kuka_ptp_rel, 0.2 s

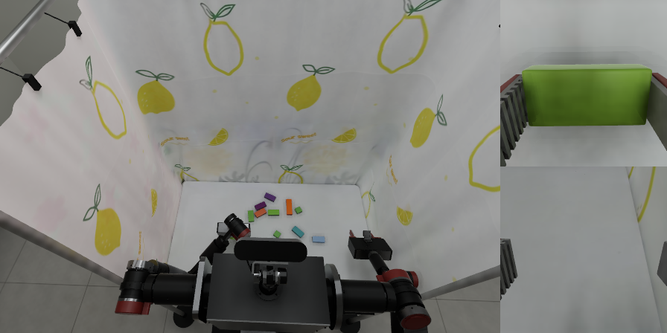R joints 65 -70 -69 -135 27 63 1, 309 -415 153, 77 -2 -63, -2 -100 1, 70. L joints -92 -111 144 -107 19 118 -45, 316 135 57, 13 -1 -99, 0 -100 0, 55. Camera -142 24 1337, 56 4 -83, 4 -100 -2

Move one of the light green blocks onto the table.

L: PTP_REL {A1 -0.84, A2 -0.76, A3 0.15, A4 1.92, A5 -0.43, A6 -0.59, A7 -0.72}
L: GRIP(48.6)
